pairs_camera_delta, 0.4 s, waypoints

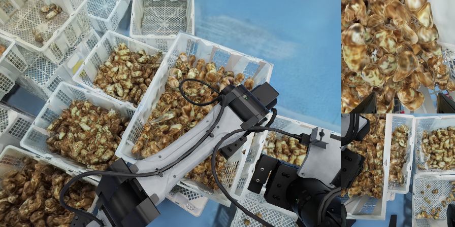R 217 115 420, 15 -9 98, 94 32 -11, 98. L 126 76 611, 0 35 94, 68 69 -25, 57. Camera 1119, 1 -36 -93

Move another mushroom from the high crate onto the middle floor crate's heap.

R: position x=+0 y=+0 z=+0 | L: position x=-3 y=+27 z=+56 rotation rx=-1.3 ry=-1.4 rz=+0.7 grip=+1
